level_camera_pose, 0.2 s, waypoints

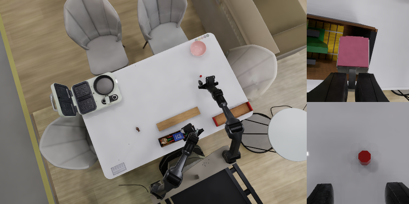R 385 1435 377, -20 74 64, 97 5 25, 43. L 278 1378 -26, 21 96 19, 84 -28 47, 5. Camera 1497, -1 99 15, 100 1 0
R596859344480574564597505525043 L569844243521596519584472547005

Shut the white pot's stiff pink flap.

R597855346481570569596500526045 L570849244521596519584472547000
